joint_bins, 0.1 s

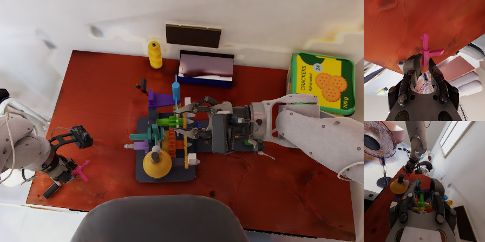R joints 65 -52 -66 -111 -18 -23 -48, 379 -15 319, 4 100 -9, 90 1 44, 31. L joints -67 -60 90 -114 -30 -26 -33, 313 300 51, -11 -13 -99, -72 -67 17, 15. Camera 167 -24 852, 37 0 -93, 0 -100 0

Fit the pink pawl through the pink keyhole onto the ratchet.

130 128 128 126 123 135 129 68 124 133 125 130 127 124 123 0
